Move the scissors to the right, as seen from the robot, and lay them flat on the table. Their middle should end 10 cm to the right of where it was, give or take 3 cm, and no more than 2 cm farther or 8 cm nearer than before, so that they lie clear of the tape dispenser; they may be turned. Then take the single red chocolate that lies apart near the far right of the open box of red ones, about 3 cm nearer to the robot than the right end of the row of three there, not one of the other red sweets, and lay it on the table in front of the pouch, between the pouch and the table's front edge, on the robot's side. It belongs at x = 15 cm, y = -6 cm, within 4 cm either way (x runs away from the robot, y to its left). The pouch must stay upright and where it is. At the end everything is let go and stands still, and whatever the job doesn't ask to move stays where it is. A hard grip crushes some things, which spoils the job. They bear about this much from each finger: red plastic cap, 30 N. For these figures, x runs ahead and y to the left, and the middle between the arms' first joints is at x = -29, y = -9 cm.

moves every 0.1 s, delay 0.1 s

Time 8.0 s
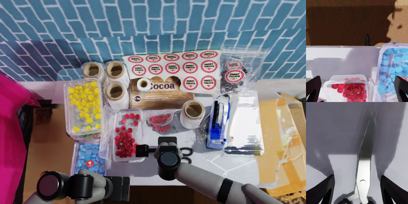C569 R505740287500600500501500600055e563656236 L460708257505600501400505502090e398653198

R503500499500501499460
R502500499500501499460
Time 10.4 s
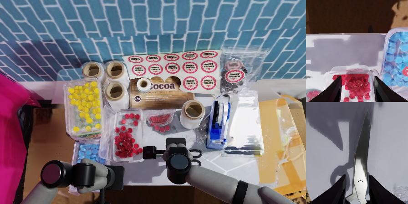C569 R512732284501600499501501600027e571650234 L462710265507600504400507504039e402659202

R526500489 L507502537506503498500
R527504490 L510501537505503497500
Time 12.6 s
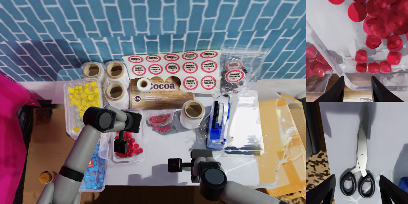C569 R532728274500600500502500600053e589642223 L475728318520594526404513525032e435662235

R502492501 L501502502
R502493501 L501504502
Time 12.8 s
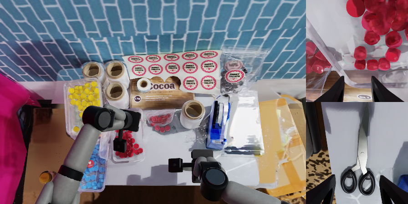C569 R533726273500600500502500600053e590641222 L474727319520594527404514524032e435661235

R501493501 L502504502e501492503
R501494501 L503503501e500491503
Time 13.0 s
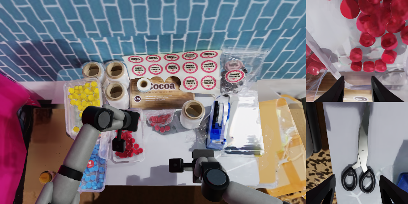C569 R533725273500600500502500600053e590640222 L473728320519594527404513523032e435660235

R500496501 L502500501
R500497501 L501499501
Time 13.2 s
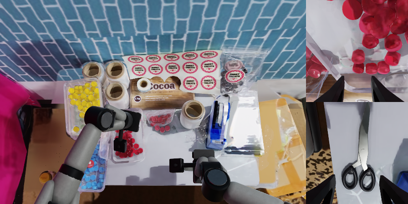C569 R534725273500600500502500600053e590640222 L474729320520594527404513524032e436659236

R500498501 L501501500
R500498501 L502501499
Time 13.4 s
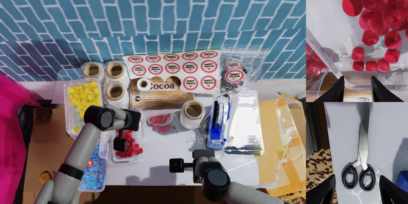C569 R534725273500600500502500600053e590639222 L474728320520594527404513524032e436659236

R499498502 L502501499
R499498502 L502501499
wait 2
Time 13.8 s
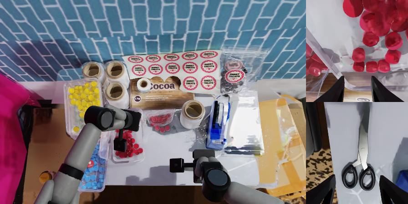C569 R534724273500600500502500600053e590639222 L474728320520594527404513524032e436659236

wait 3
L501515500
L501529500
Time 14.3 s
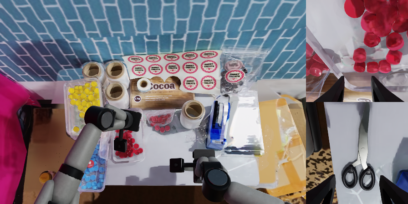C569 R534724273500600500502500600053e590639222 L474729320520594527404514524032e436659236

L499534498
L503521495499501500495
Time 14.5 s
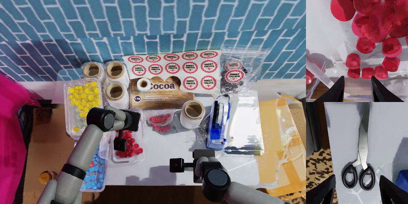C569 R534724273500600500502500600053e590639222 L473734321519594528404513524032e438660237

L502507498500500500495e502496502
L500501500500500500492e500494502
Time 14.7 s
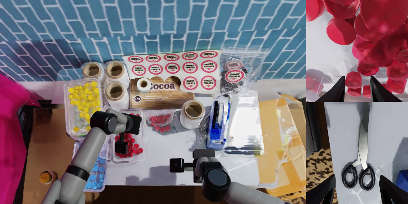C569 R534724273500600500502500600053e590639222 L474738320520594527404513524030e439661237

L498498502500500500492
L498499501500500500492
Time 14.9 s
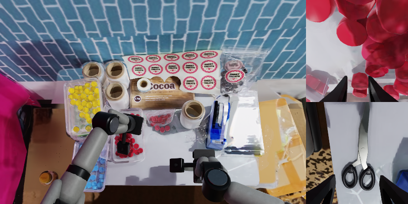C569 R534724273500600500502500600053e590639222 L476739319521594527404514525025e439660237

L497500500500500500492
L499500501500499500494
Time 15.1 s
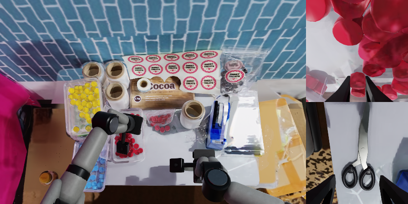C569 R534724273500600500502500600053e590639222 L475739320520594527404514525017e439659237

L499500501500500500495
L500499501
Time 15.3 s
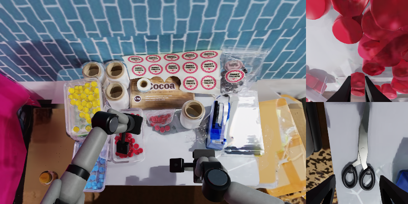C569 R534724273500600500502500600053e590639222 L475738320520594527404514524016e439659237

hold
L500493499500500500506
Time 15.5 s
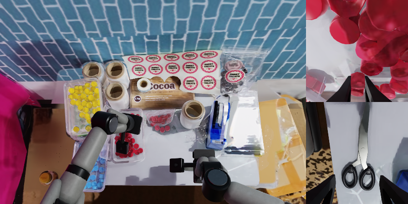C569 R534724273500600500502500600053e590639222 L474739320520594527404514525016e439659237

L500485500
L500472500
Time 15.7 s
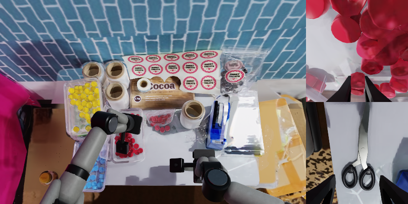C569 R534724273500600500502500600053e590639222 L475737320521594527404514524016e438659237

L499463501
L499472504e491486501
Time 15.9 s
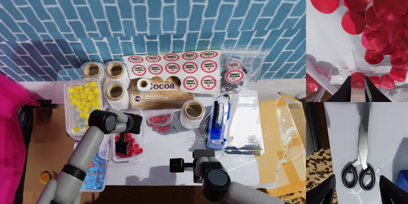C569 R534724273500600500502500600053e590639222 L475734319521594526404514524016e437658237

L498488504e497491502
hold
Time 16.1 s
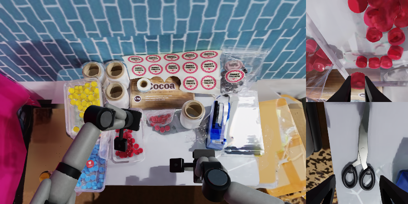C569 R534724273500600500502500600053e590639222 L475726321521594528404514525016e434655237

L500505497
L500505497
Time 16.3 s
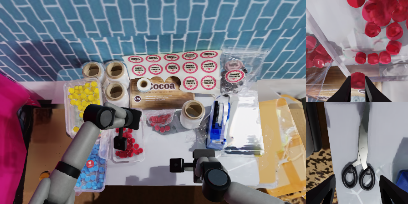C569 R534724273500600500502500600053e590639222 L475725321520594529404513525016e434654237

L500504497
L500503498
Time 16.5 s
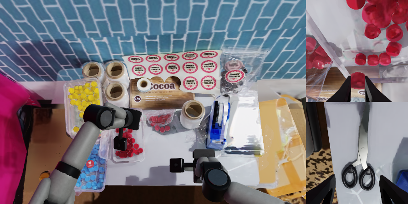C569 R534724273500600500502500600053e590639222 L475726321520594528404513525016e434655237

hold
hold
